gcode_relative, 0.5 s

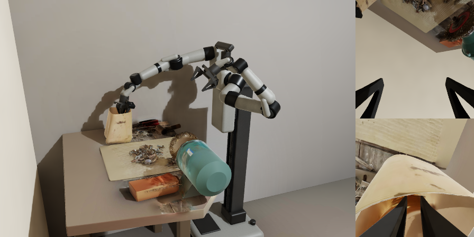R 621 -105 160, 20 12 -97, 94 27 23, 19. L 279 255 419, 79 -1 -61, -32 84 -44, 89. Camera 918 1698 806, -32 -88 -34, -94 34 0

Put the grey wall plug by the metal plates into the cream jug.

T1 G91 G1 X-14.4 Y-5.4 Z70.7 A-0.2 B-0.4 C0.2 S20.7
